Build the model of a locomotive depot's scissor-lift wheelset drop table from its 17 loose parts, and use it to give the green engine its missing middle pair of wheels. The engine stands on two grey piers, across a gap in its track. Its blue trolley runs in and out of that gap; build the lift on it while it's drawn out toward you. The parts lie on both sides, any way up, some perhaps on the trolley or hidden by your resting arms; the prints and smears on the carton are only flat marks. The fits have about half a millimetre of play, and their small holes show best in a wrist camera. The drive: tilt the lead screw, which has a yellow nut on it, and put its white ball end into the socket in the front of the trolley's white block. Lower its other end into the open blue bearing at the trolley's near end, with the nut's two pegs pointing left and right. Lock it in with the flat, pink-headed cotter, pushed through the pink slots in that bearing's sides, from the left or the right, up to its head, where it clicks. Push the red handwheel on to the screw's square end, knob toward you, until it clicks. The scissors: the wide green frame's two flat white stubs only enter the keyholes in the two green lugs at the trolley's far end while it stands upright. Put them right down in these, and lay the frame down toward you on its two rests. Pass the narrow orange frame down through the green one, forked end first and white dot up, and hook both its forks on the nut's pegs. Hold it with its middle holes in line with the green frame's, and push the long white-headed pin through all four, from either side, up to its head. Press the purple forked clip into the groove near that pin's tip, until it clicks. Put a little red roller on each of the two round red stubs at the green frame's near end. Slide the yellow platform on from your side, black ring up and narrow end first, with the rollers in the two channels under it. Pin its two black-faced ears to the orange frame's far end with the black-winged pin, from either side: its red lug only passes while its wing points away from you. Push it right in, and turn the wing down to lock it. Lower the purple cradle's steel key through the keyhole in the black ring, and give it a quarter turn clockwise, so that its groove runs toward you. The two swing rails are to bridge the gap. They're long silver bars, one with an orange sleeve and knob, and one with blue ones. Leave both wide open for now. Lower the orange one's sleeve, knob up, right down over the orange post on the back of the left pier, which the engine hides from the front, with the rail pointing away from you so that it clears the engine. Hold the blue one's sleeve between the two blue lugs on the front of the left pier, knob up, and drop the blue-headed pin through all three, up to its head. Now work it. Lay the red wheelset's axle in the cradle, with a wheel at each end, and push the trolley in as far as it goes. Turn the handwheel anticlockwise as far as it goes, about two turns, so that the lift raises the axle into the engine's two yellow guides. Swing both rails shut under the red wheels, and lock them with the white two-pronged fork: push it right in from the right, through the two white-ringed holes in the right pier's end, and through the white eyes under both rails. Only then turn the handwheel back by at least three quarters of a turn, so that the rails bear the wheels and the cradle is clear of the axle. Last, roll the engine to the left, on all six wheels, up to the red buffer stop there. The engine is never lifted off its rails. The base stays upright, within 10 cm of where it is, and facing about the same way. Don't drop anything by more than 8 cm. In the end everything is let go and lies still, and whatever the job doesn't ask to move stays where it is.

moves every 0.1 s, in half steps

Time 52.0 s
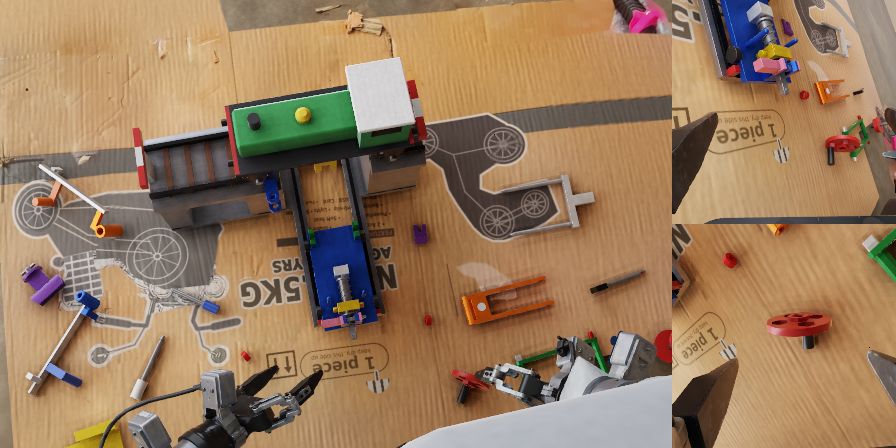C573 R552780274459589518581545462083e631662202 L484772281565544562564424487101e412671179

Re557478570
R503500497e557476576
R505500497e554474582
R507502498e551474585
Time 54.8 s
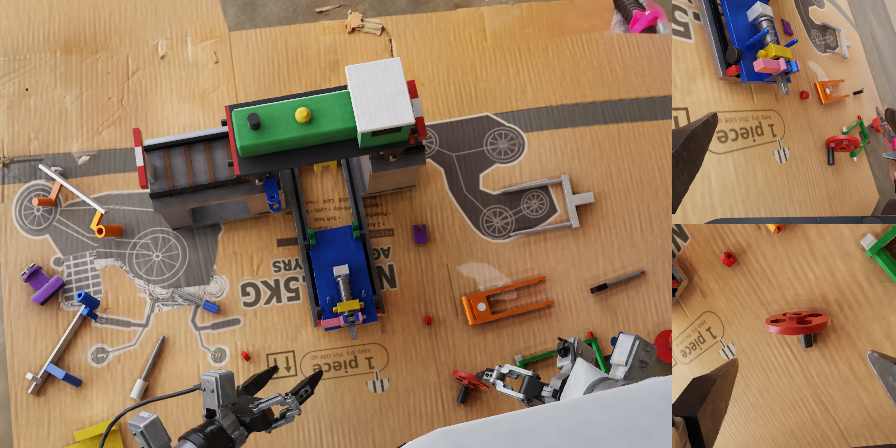C573 R552780273459589517581545462083e648650258 L484772281565544562564424487101e412671179

hold
R493504504493498486500
R486510507487498470500
R463502515485498469500
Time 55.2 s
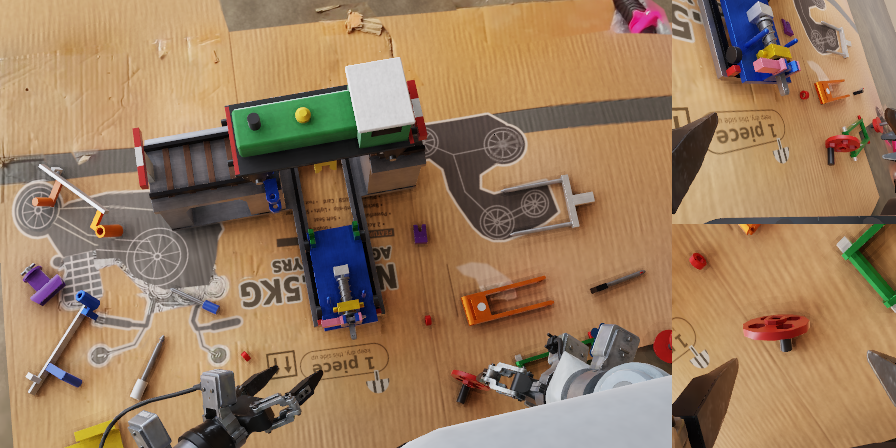C573 R553782273474596510587528460083e644655260 L484772281565544562564424487101e412671179

R462500519486498472500
R466502520485498469500
R467504516485498467500
R470506521487498470500
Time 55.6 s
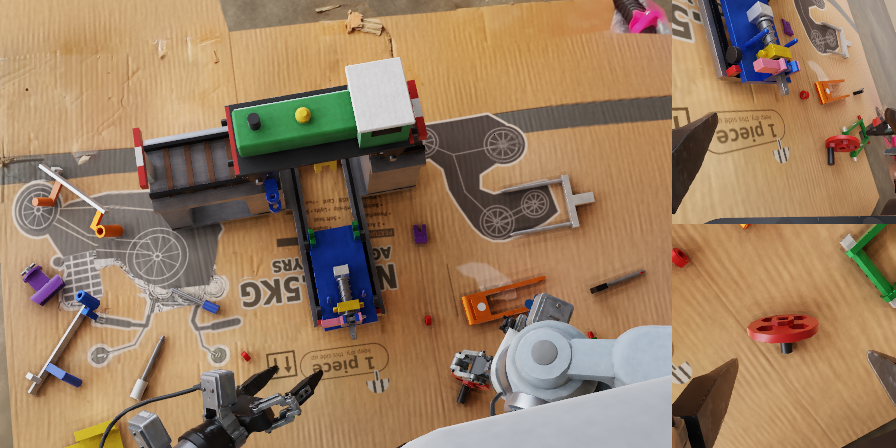C573 R548783275497600499591502459083e633671267 L484772281565544562564424487101e412671179

R479508517489498477500
R484508515491498479500
R487508509491498479500
R483506510491498479500
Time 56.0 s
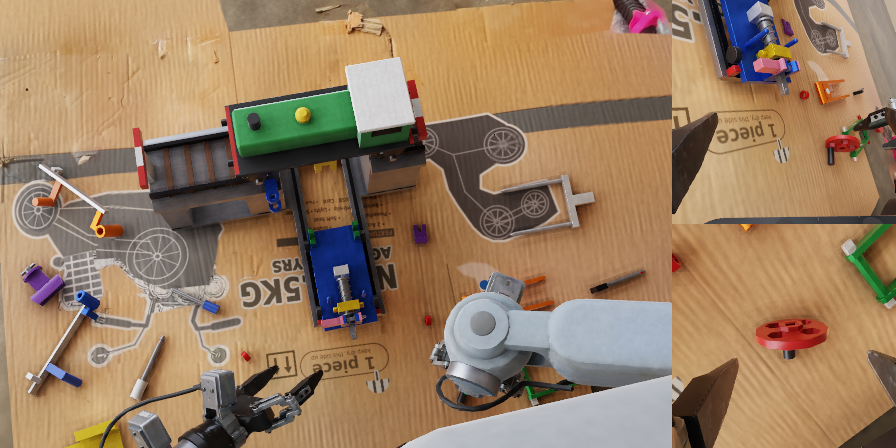C573 R545784277514599491591484461083e620680273 L484772281565544562564424487101e412671179

R487506509491498479500e436520556
R490506508493500486500e450504558
R497504512500498494500
R501502504
